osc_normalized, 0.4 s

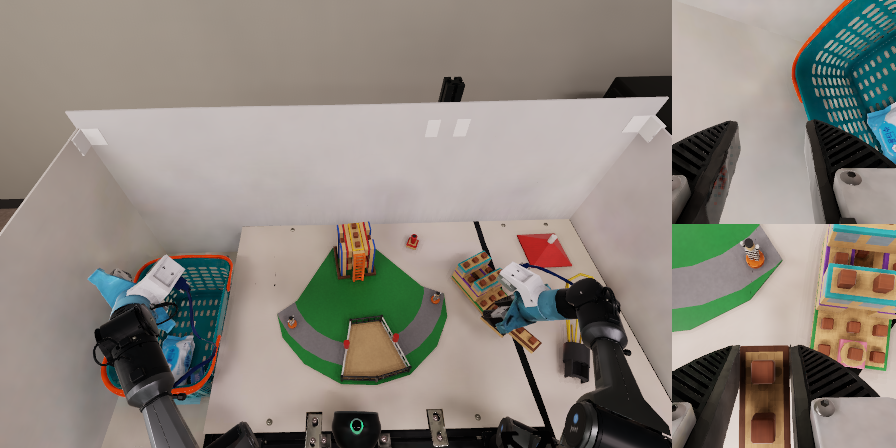R 270 -302 127, 35 30 -89, 58 -81 -5, 31. L 267 476 282, 64 46 -61, -29 -60 -75, 43. Camera -80 70 905, 63 0 -78, -2 -100 -1

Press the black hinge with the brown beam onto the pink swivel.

[0.042, -0.254, -0.053, -0.001, -0.008, -0.137, 1.00, 0.000, 0.000, 0.000, 0.000, 0.000, 0.000, 0.06]
